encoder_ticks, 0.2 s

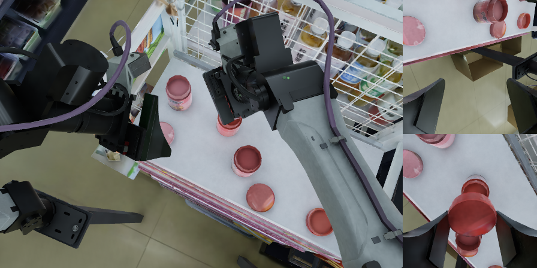R joints 38 114 102 -49 -8 -8, 355 -9 160, 28 40 -87, 76 -65 -5, 59. L joints -30 65 56 -42 17 -36, 208 106 213, 38 -56 -74, -14 -82 56, 87. Camera 114 -30 732, 26 10 -96, 36 -93 0
2478,3347,3204,1489,1954,1952,59,1702,2785,2688,1571,2242,1643,87

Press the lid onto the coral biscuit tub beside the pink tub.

2496,3475,3360,1341,2011,1949,19,1694,2775,2666,1558,2238,1658,87
